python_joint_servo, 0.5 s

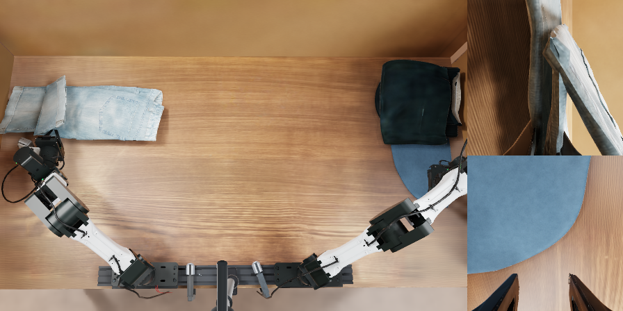R joints -56 129 116 -71 0 38, 262 -634 118, 7 -9 -99, -100 6 -8, 35. L joints 46 133 71 33 38 -66, 457 570 54, 92 6 -38, 38 -6 92, 11. Camera -1 -3 1388, 27 -1 -96, 0 -100 1
right.servo_j([-0.984, 2.244, 2.023, -1.233, -0.009, 0.662])
right.gripper.move(0.035)
left.servo_j([0.797, 2.313, 1.238, 0.584, 0.669, -1.154])
left.gripper.move(0.011)

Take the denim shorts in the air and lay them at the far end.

right.servo_j([-1.044, 2.389, 2.119, -1.246, 0.048, 0.744])
left.servo_j([0.829, 2.334, 1.264, 0.584, 0.610, -1.162])
left.gripper.move(0.000)
